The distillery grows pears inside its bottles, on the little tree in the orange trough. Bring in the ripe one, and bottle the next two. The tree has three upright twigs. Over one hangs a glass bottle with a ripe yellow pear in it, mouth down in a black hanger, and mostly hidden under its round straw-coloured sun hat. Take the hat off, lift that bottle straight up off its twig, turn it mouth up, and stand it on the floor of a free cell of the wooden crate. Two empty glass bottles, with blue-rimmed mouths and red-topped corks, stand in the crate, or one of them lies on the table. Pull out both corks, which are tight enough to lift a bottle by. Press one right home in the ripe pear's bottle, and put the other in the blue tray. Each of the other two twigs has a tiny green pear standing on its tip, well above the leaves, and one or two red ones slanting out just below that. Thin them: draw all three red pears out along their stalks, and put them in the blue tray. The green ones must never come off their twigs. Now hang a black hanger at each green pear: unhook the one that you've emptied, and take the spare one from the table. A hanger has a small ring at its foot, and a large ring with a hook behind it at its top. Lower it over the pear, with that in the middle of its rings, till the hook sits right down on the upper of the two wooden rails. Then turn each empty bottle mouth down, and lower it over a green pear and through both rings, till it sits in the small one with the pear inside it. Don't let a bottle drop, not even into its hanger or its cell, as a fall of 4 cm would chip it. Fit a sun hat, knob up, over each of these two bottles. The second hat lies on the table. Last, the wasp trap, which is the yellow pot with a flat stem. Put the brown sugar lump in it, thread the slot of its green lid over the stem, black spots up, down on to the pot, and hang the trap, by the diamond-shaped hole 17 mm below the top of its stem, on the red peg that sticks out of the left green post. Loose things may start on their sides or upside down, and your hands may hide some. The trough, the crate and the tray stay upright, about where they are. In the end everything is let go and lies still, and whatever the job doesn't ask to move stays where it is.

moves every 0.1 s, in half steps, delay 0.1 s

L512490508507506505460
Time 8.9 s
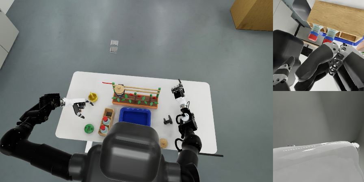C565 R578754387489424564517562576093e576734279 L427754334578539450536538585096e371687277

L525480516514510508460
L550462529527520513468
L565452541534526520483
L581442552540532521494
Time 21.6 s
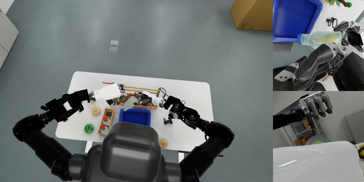C565 R500728341402487487482546587049e597692282 L483719338561572467578451538046e380690292

R540524462456514557490 L518484497
R535524467454514557490 L506494501
R526526473454512557490
R518528478455510555490
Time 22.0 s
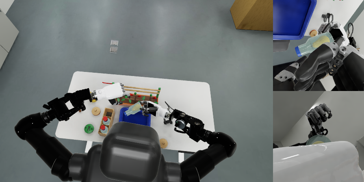C565 R507732333416446507466561572049e602702273 L486716337563570466577448537046e381690294

R507524484456510557490
R502522489454510559490
R493522495456510559490
R488522500456510559490
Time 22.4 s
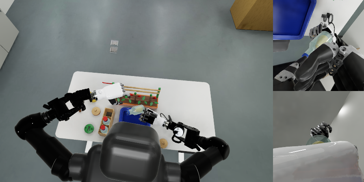C565 R510736331446423534445563555049e599714271 L487716337563570466577448536046e381690294

R479518508458510557490
R472518513461508552490
R476510511473506540490
R481506506482504526490e472538489
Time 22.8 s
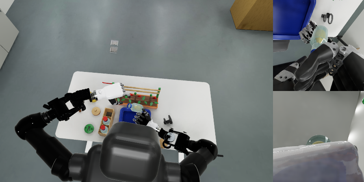C565 R506741334482423562425551542049e591726271 L487716337563570466577448536046e381690294

R491502504492502514490e486522488
R498500500497500505490
hold
R500496500
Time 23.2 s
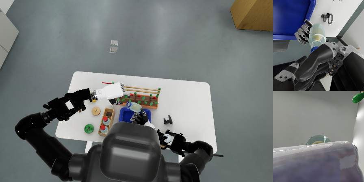C565 R505741335487425565423549540049e588730270 L487716337563570466577448537046e382690294

R502496500
R502496500
R500496500
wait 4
L509510494
L516522489498498498500
L521530480
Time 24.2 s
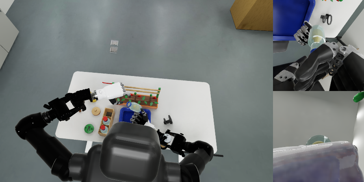C565 R505741335487425565423549540049e588730270 L488717337564569467576447538046e382691295

L523532480496498499500
L521526482
L519524482
L510514490
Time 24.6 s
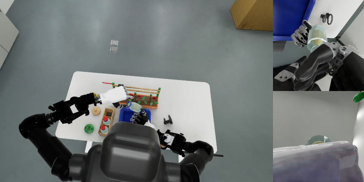C565 R505741335487425565423549540049e588730270 L492722335565569467575447539046e383694296

L505506493
L501502496
L499502496
L499502496
L499502496
hold
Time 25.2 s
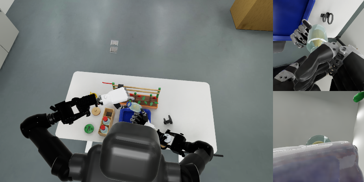C565 R505741335487425565423549540049e588730270 L493723334565568466576448539046e384695296

hold
hold
L500502500500500502460
L500502500500500502460
L500500500500500500475
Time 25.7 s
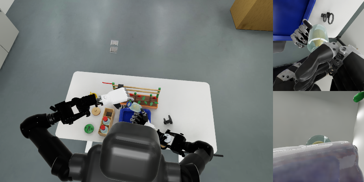C565 R505741335487425565422549540049e588730270 L492723334565569466576448539029e384695296

L500500500500502500475
L500500500500500500475
hold
hold
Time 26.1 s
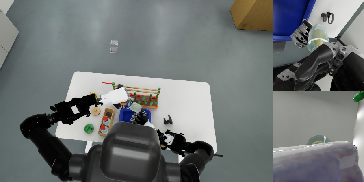C565 R505741335487425565422549540049e588730270 L492723334565569466576448539029e384695296

hold
hold
R500500500500500500526
R500500500500500500526
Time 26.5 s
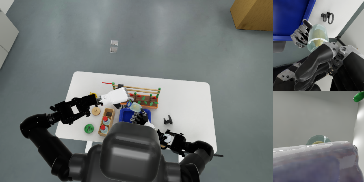C565 R505741335487425565422549540049e588730270 L492723334565569466576448539029e384695296

R500500500500500500519
R502502500500500500505
R499514482
R498526466
